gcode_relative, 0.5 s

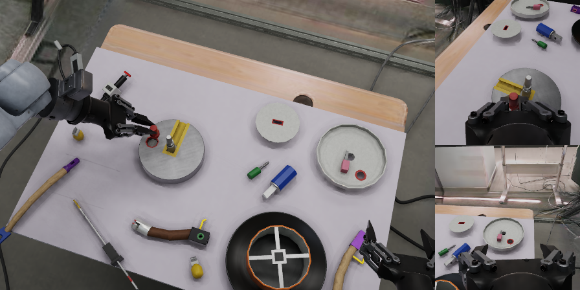R 417 -205 211, 80 14 -58, 15 -99 -3, 90. L 508 297 86, 29 -62 -73, -91 -41 -1, 16. Camera 156 30 983, 37 12 -92, 32 -95 0

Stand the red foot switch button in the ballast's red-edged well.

T2 G91 G1 X-5.3 Y3.0 Z-14.7 A0.1 B0.1 C0.1 S0.0
